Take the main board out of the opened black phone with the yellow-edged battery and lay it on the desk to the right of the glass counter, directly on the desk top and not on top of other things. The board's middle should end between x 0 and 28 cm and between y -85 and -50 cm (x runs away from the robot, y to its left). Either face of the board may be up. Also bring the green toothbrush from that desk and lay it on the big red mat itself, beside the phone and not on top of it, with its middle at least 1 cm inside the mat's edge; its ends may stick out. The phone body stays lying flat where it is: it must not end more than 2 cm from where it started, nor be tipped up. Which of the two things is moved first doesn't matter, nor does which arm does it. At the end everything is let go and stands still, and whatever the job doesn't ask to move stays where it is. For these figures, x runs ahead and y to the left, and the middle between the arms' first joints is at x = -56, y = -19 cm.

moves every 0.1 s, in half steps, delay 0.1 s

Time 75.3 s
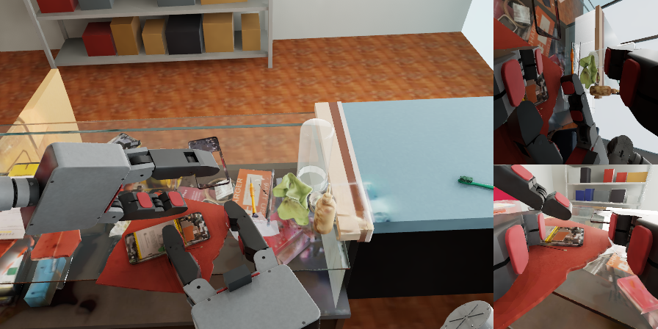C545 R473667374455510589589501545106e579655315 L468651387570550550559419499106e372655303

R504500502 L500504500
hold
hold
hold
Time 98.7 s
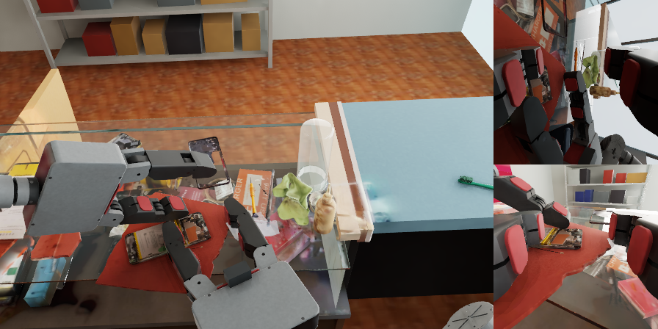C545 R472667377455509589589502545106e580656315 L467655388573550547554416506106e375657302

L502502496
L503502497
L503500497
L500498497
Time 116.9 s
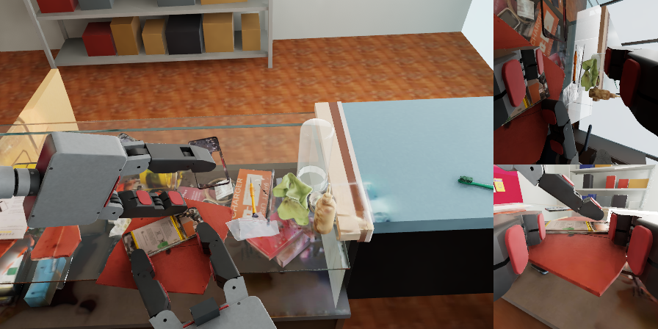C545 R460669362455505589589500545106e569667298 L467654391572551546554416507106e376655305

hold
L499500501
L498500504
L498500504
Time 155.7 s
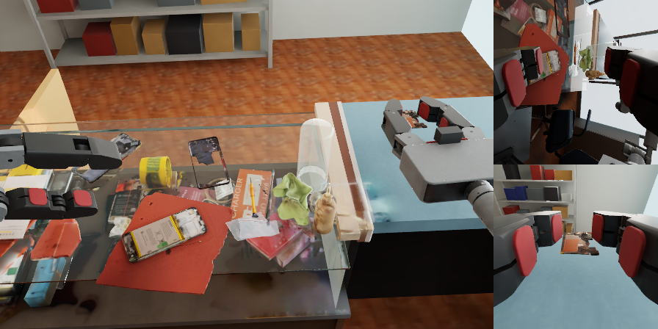C545 R584647436491515598600500509047e639579316 L432631371575551542555416504106e355638304

R506520500
R504520499
R504516499
R501516499
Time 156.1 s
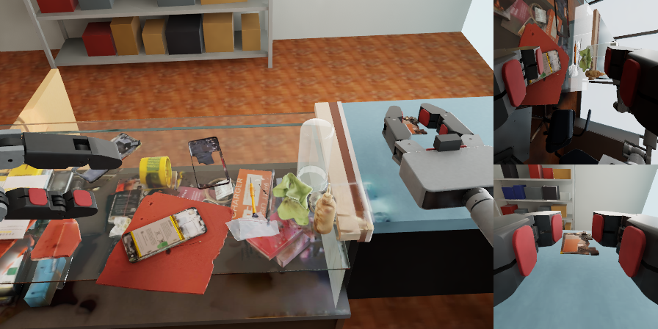C545 R586651436492515599600500508047e638582318 L432631371575551542555416504106e355638304

R501514499
R501514499
R500508500
R500508500
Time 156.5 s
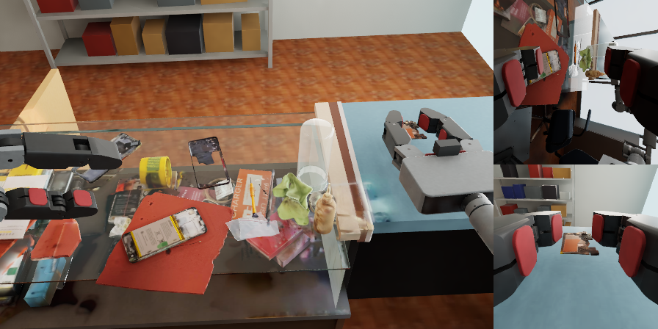C545 R586654436492515599600500508047e638584319 L432631371575551542555416504106e355638304

R500510500
R501510499
R501508499
R501508501e488504508
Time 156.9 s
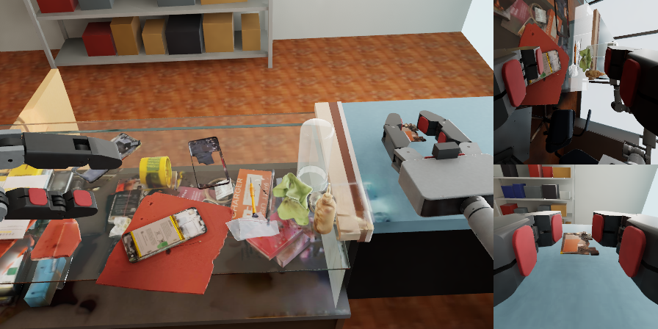C545 R586656436492515599600500508047e637585320 L432631371575551542555416504106e355638304

R500508500e487506509
R501508499500502500500
R500506500
R500506500
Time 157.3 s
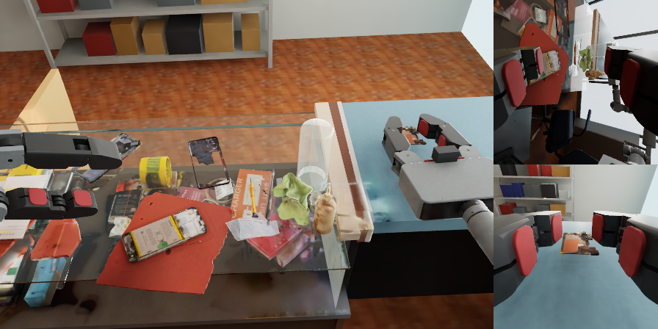C545 R587658436493515599600499507047e636586321 L432631371575551542555416504106e355638304

R500506500
R500506500
R501506499
R501508499
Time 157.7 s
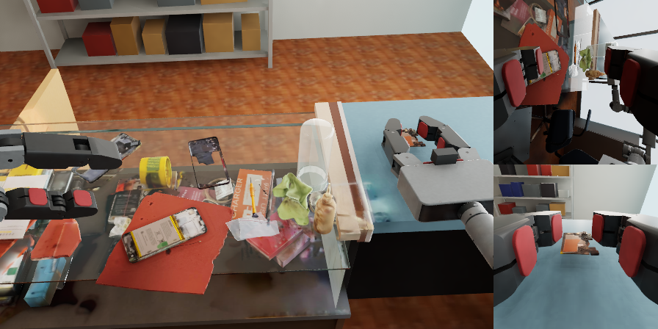C545 R587659436493515599600499507047e635587322 L432631371575551542555416504106e355638304

R500508500
hold
hold
hold
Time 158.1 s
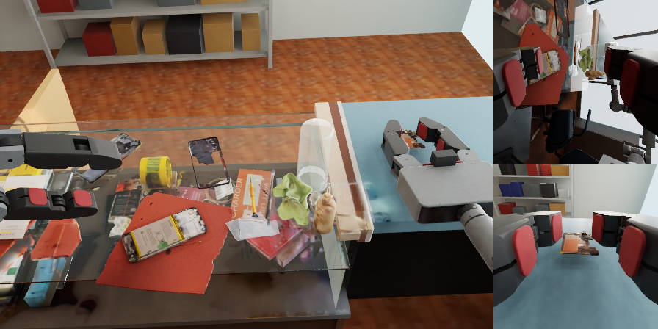C545 R587660436493515599600499507047e635588322 L432631371575551542555416504106e355638304

hold
R499504501
R496510504
R496510504
R497508503
R497508503
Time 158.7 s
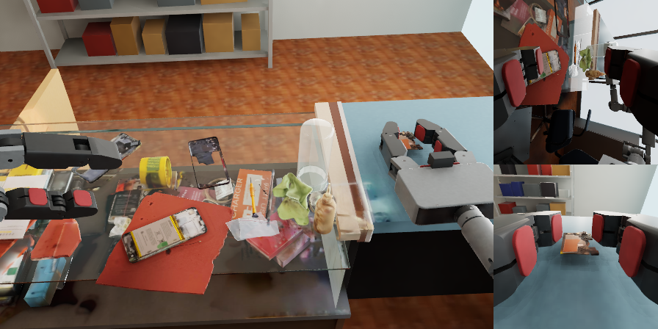C545 R586662436493515599600499507047e634589323 L432631371575551542555416504106e355638304

R497508503
R497506503
R499506501
R497506503
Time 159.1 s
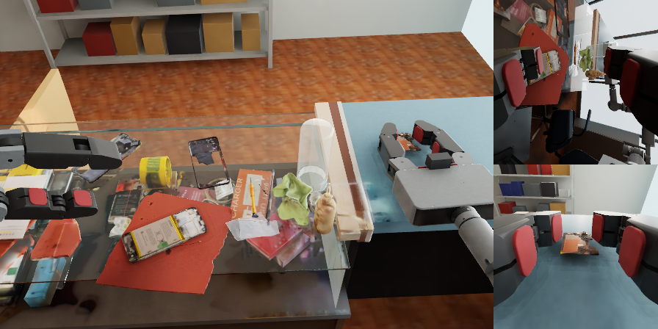C545 R586663437493515599600499507047e633590324 L432631371575551542555416504106e355638304

R497506503
R497506503
R499508501
R499508501
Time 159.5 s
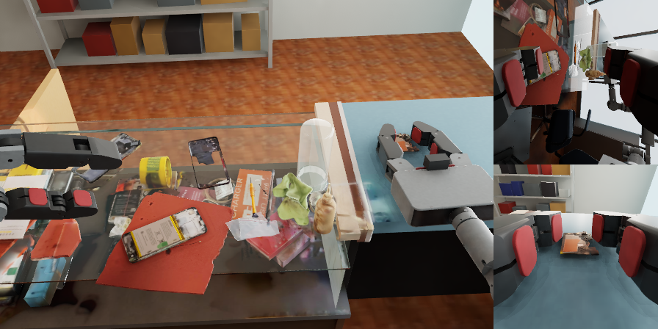C545 R585665437493515599600499507047e633591324 L432631371575551542555416504106e355638304

R499508501
R500506500
R500506500
R500504500
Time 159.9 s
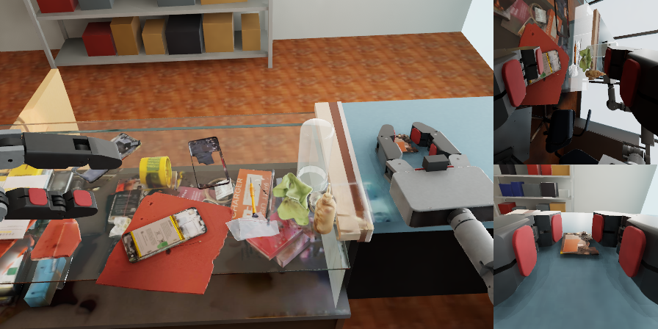C545 R585665438493515599600500507047e632592325 L432631371575551542555416504106e355638304

R500504500
hold
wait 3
R500502500499500501512
R500504500500500500512
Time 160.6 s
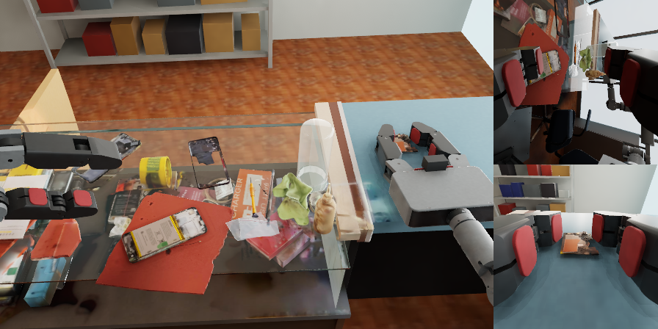C545 R585665438493514599600500507051e632593325 L432631371575551542555416504106e355638304

R500502497499500499514
R500500497499500499516
R500500497500500500522
R500496497500500500527
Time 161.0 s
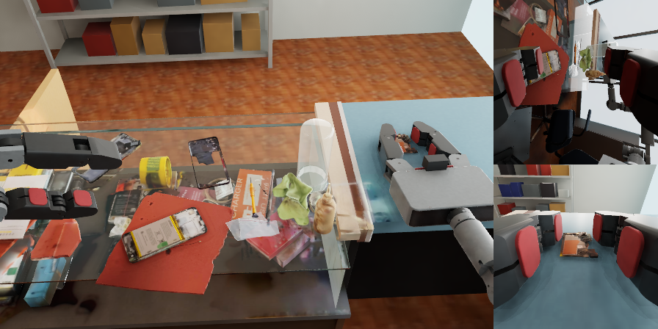C545 R585665438493515599600500507071e632592325 L432631371575551542555416504106e355638304

R500488497500500500526
R500480497500500500531
R501476499500500500505
R503472497
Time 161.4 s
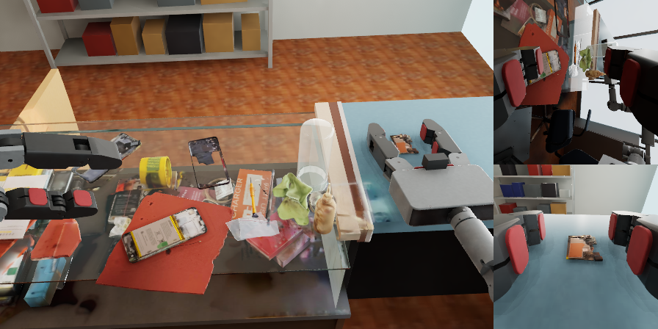C545 R584663437493515599600500507106e633590324 L432631371575551542555416504106e355638304

R504472496
R503478497
R503490500
hold
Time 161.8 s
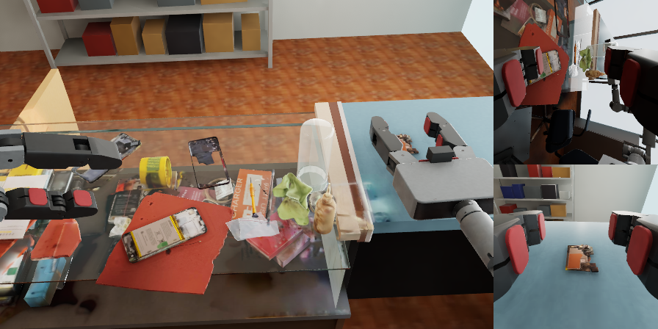C545 R585658436493515599600500507106e634587322 L432631371575551542555416504106e355638304

hold
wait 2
R504492496499496499500
R509484492496492498500
R513480488494490500500
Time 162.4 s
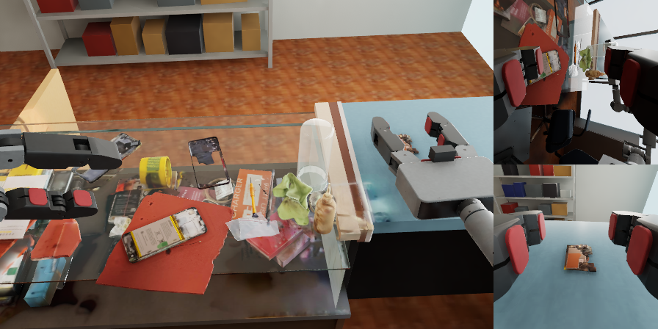C545 R585657436491516598600500509106e637584320 L432631371575551542555416504106e355638304

R515478486494488500500
R515476486496488498500
R513478488496488498500
R513480488494488500500
